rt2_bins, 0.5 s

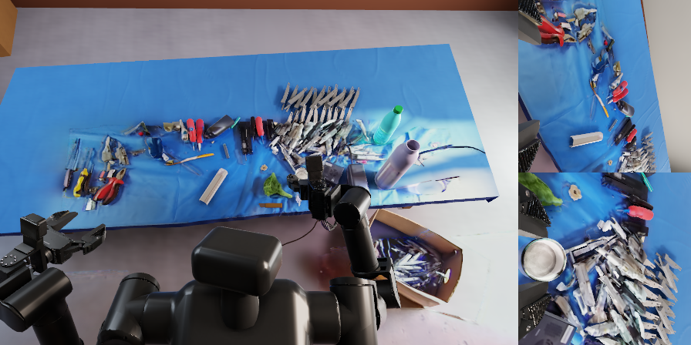R 492 -190 78, 71 10 -70, 13 -99 0, 50. L 271 438 253, 76 -31 -57, -38 -93 0, 82. Camera -39 -32 1178, 44 0 -90, 0 -100 0

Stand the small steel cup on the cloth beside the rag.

0 131 128 95 128 126 128 232 128 128 128 128 128 128 2
